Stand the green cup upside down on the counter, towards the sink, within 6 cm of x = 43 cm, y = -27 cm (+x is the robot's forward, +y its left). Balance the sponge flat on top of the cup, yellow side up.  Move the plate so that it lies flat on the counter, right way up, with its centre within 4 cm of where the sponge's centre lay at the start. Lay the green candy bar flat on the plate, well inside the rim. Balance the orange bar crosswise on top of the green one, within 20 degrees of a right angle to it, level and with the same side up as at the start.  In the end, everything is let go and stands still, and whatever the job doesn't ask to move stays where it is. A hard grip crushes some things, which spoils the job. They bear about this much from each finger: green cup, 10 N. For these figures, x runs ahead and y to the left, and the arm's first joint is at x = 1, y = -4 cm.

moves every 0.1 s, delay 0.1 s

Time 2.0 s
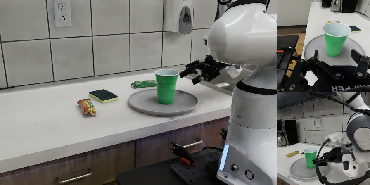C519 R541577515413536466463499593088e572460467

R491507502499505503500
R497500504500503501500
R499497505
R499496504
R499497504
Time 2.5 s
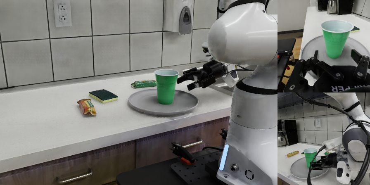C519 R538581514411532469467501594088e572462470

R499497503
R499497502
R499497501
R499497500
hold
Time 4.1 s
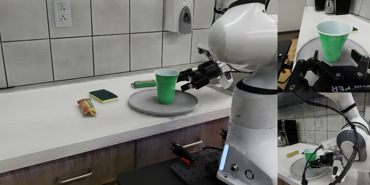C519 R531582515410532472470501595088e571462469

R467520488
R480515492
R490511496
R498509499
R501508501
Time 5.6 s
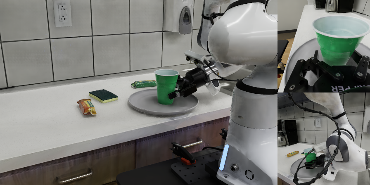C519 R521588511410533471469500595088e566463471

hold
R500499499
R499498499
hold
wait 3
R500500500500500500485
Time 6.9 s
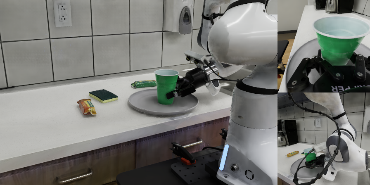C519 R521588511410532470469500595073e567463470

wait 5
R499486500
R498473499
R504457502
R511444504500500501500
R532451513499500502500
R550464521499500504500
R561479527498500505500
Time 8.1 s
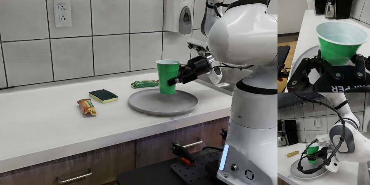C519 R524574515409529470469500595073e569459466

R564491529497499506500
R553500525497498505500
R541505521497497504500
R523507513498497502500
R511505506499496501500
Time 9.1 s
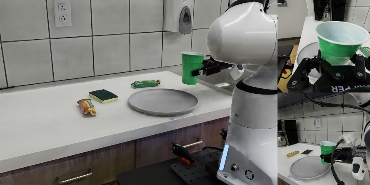C519 R546570526407522471470500595073e578467474

hold
hold
hold
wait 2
R499499500521495508500
R499499500542490515500
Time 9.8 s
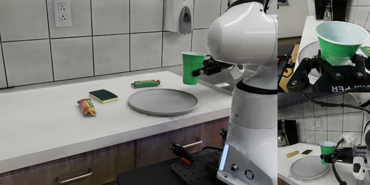C519 R546570526407523469468498595073e578467474

R500500500558486520500
R501500500566484522500
R502501500570484523500
R502502501572484523500
R501503501573484523500
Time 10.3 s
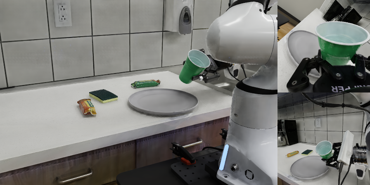C519 R546569525408521468463430561073e581467473

R501503502573484523500
R500503502574484523500
R500502502574485523500
R500502502574485523500
R500502502574485523500
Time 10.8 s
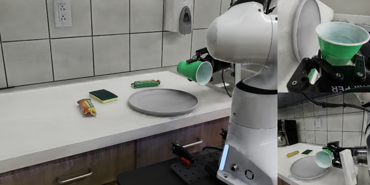C519 R546570525408520468488404473073e585467473

R500502501574485523500
R500502501574485523500
R500502501575485522500
R500502501575485522500
R505514502554489515500
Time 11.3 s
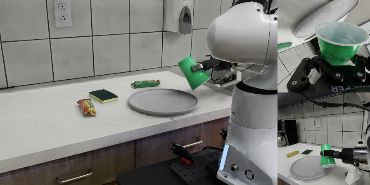C519 R547570526407520468523465409073e588468472

R509525503533494507500
R515531505518498501500
R519533508511499499500e520517508
R524528510508499498500e522517507
R527523513507500498500
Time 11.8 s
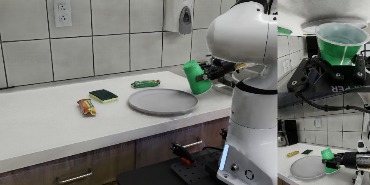C519 R551577526408525469532499405073e592470473

R528518514506500498500
R526516514506500497500
R517512511505500498500
R515511510505499498500e516509500
R514511508504499498500e517509499
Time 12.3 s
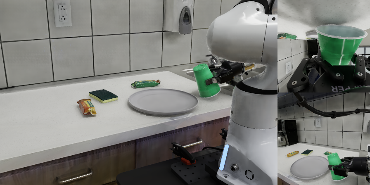C519 R561580529409529470532500405074e597473474

R514511509504500498500
R511510508503501499500
R509508508
R506506508
R506505507502500499500e513505497
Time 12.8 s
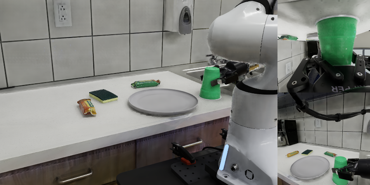C519 R566582531410531470532502405073e602475473

R506503507e514505496
R508502507
R507503507
R503505506
R499505505
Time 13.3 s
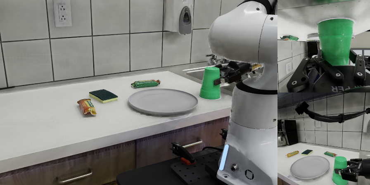C519 R569581532410532470532502405073e605476472

R497505504
R497505504
R498505503
R498505503
R499504502
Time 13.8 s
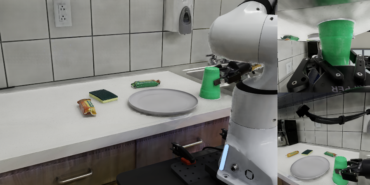C519 R569582533410532470532502405073e605477472

R500502502
hold
hold
hold
hold
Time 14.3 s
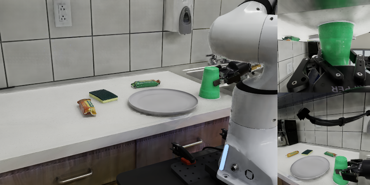C519 R569583533410532470532502405073e605477472

hold
R500500499501500499515
R500500499501500499515
R499500499501500499513
R499499498
R499499498
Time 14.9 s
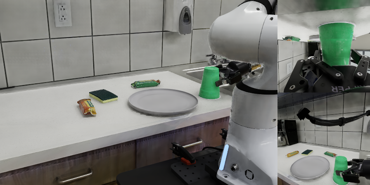C519 R569583534410533471532503405088e605477472

R499499498
R499499497
R499499497
R499499498
R500498498
hold
R503483500501498495500
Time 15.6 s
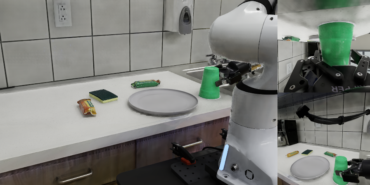C519 R569583533410533471532503405088e605476471

R505467501502496491500
R503445502503495482500
R499429501503495476500
R476444496501505471500
R455467491501516469500
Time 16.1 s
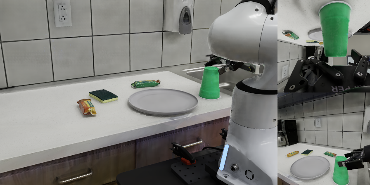C519 R570569535418548469537502407088e598466465

R437493483500524469500
R428507478500529471500
R424517476500531472500
R424522476501532473500
R423523477501533475500
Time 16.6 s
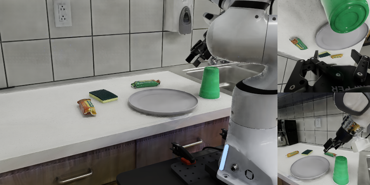C519 R547567533438578490511496401088e576447444

R422523479501534478500
R421521482501535485500
R420519485501536490500
R418518487500537497500
R416517489500538502500
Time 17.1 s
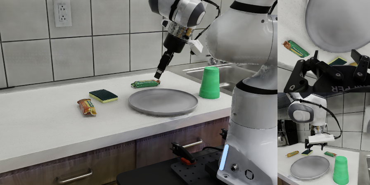C519 R516576525463592514471503404088e562443432

R414519491500538506500
R420521494499534508500
R437520496498527508500
R449520499497523507500
R464517505497518505500
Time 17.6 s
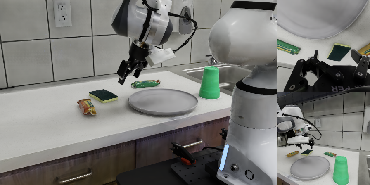C519 R488580519468590531438505422088e554446437

R465515507497517504500
R467513507498515504500
R466513506498515503500
R467514506499515502500
R476513508499512501500
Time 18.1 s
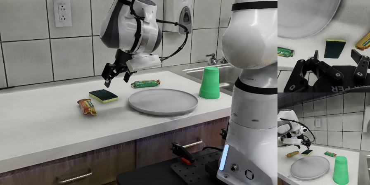C519 R477582517470589535426501433088e545448437

R483511509499508501500
R491510512499506501500
R497508513499506501500
R498508512499506501500
R498508511498505501500
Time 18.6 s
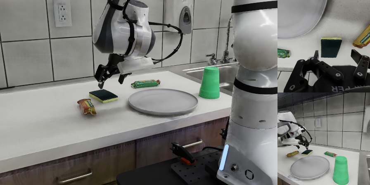C519 R473583517471588537423501437088e539450435

R497508509499504500500
R498506507
R498504503
R497502499
R498500496
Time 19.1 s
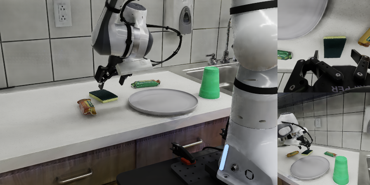C519 R472585520472588538420501440088e536452437

R499498496
R500498497
R501498498
R502498498
R502499498
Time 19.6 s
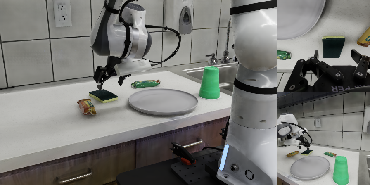C519 R472585520472588538420501440088e535452437

R501499498
R501498498
R501498498
R499512498496500498500
R497527499493500495500
R497535501495500496500
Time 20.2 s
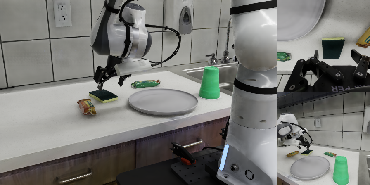C519 R472587519473590535420500440088e535452437

R495539505498500497500
R495533506
R496523509
R497513510
R496507509
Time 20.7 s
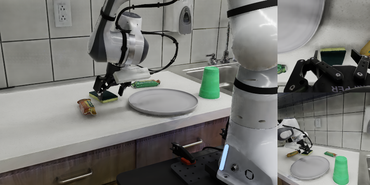C519 R472596517476592530420499440088e531456440

R497504508503499500500
R497504507503499500500
R498505506
R499505505
R499503503
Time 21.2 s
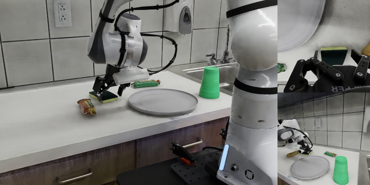C519 R471597519476592532420500440088e530457442

R500501501
R500499500
hold
hold
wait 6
R500499499500500500460
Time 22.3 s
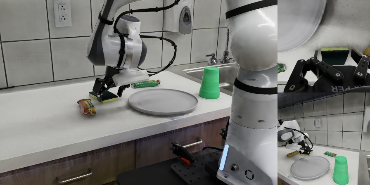C519 R471598520476592532420500440088e529458443

R500499499500500500460
R500499499500500500460
R500499499500500500460
R501499499500500500460
R501500499499500500460
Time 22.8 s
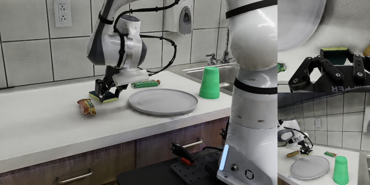C519 R471597520476591533420500440064e529457442

R501488499499498497460
R501483499499498496460
R500469497499496494490
R497472495499497495490
R499469497498494489490
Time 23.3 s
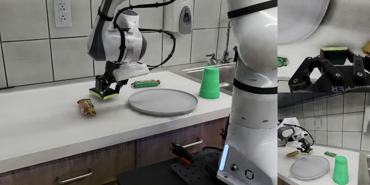C519 R471592521478592532422504437064e529456436

R504475499497494487490
R507465506497491479490
R508466514498487471490
R508467521499484466490
R509470526500483462490
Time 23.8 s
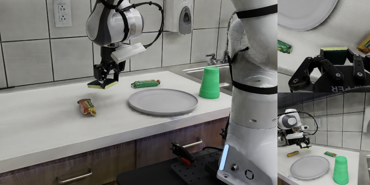C519 R472581521495597526435516426064e529453426

R510475532502482460490
R510477536503481458490
R509478538504480457490
R508480538504479456490
R508482538504478455490e449547504
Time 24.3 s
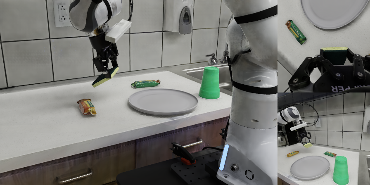C519 R476571526531592525468535412064e521458424

R507488537503478456490e451551506
R506494535503479456490
R504499533502479457490
R503501531502479457490
R501502529502479457490
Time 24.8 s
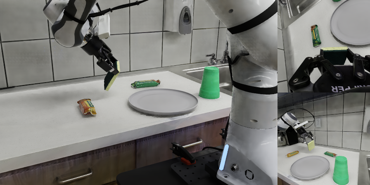C519 R480569534563568538515538409064e507472424

R500502528503479457490
R499501527503478458490
R498500526503478458490e476548497
R494500521502478459490
R490501516502479461490
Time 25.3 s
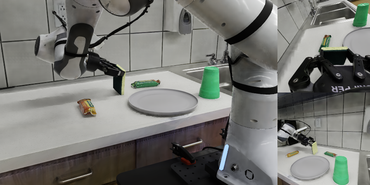C519 R482573542575534557555517418064e497488423

R479507501501485475490
R470512486499491488490
R463519476494495502490
R460527470488497511490
R462533471484499517490
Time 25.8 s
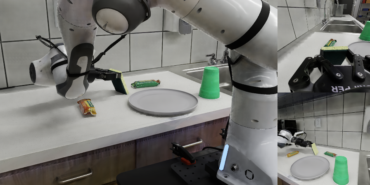C519 R476576540571519568569499428064e493495420

R465535473482499520490
R472530481483499519490
R478525486486500517490
R487517492490500512490
R492512496494500508490
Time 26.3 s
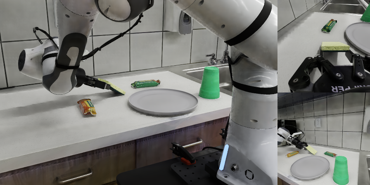C519 R466586531565544562569499428064e495490421

R494510497497499505490
R495510497498499504490
R495510497498499503490
R495509497498499503490
R496507498499500503490
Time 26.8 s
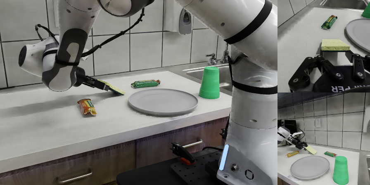C519 R465587530564548561570499428064e496488422

R497504500
hold
hold
hold
hold
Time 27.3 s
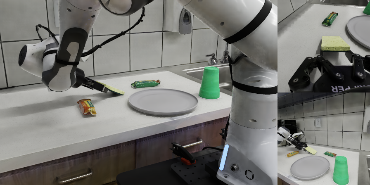C519 R464589530562550560570499428064e496488423

hold
hold
hold
hold
hold
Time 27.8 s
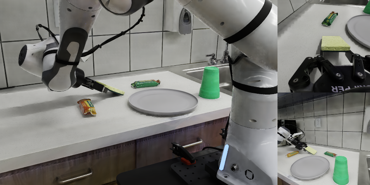C519 R464589530562550560569500428064e497488423

hold
R506482501504499496490
R511465501507499492490
R526442501512500487490
R539424499515501484490
R559430496514503484490
R575443494512504485490
R589460493510505487490
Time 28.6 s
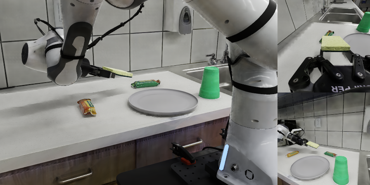C519 R474572532569533565568500427064e499483418

R596470494508506489490e525462491
R598475493507506490490e526463496
R597476493506506491490
R595476493506506491490
R593476493505506491490
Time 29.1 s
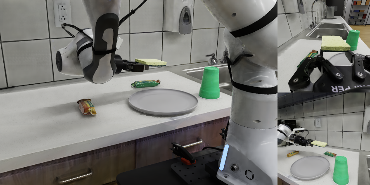C519 R509565532578516560561498421064e504474416

R590478493505505492490
R588480494505504493490
R582485495504502495490e521477505
R576489496503501496490e521478507
R570495497
